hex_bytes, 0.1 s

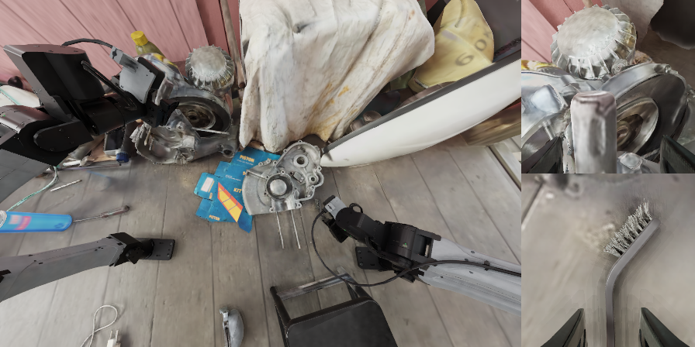R 245 580 30, -24 92 31, 79 0 61, 35. L -268 295 335, 25 48 84, 78 41 -47, 63. Camera 612, -2 94 34, 100 2 0

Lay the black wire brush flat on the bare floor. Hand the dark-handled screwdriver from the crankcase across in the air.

7F8805820800800800A3B8038008158008008005E9
